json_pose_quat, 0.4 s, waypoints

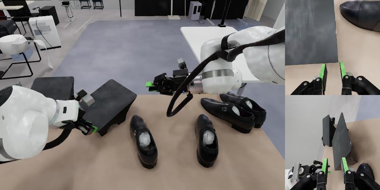R 593 -50 180, 28 91 -30, 26 -37 -89, 33. L 455 200 82, 42 -38 -82, -70 -72 -2, 33. Camera -16 1 628, 78 -2 -63, -3 -100 0
{"right": {"position": [0.593, -0.050, 0.180], "rotation": [0.561, -0.805, -0.029, -0.191], "gripper": 0.033}, "left": {"position": [0.455, 0.200, 0.082], "rotation": [0.103, 0.884, -0.361, 0.278], "gripper": 0.033}}

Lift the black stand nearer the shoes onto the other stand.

{"right": {"position": [0.617, -0.022, 0.183], "rotation": [0.645, -0.746, 0.036, -0.161]}, "left": {"position": [0.448, 0.195, 0.075], "rotation": [0.118, 0.875, -0.374, 0.283]}}
